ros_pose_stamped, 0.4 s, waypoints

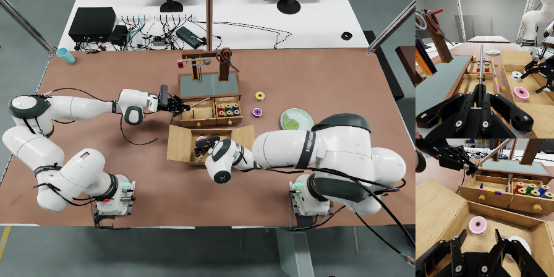R 239 34 60, 67 21 -71, 31 -95 2, 76. L 432 134 128, 6 -90 -43, -100 -7 0, 18. Camera -110 8 1027, 37 1 -93, 0 -100 -1
right_pose: {position: {x: 0.2394, y: 0.0337, z: 0.0596}, orientation: {x: -0.913, y: -0.151, z: -0.375, w: 0.052}}
right_gripper: {position: 0.0761}
left_pose: {position: {x: 0.4315, y: 0.1343, z: 0.1284}, orientation: {x: 0.618, y: -0.576, z: 0.392, w: 0.365}}
left_gripper: {position: 0.0175}

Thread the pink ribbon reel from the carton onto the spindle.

right_pose: {position: {x: 0.2442, y: 0.0462, z: 0.0543}, orientation: {x: -0.912, y: -0.152, z: -0.377, w: 0.060}}
right_gripper: {position: 0.0758}
left_pose: {position: {x: 0.4320, y: 0.1336, z: 0.1276}, orientation: {x: 0.618, y: -0.574, z: 0.395, w: 0.364}}
left_gripper: {position: 0.0002}
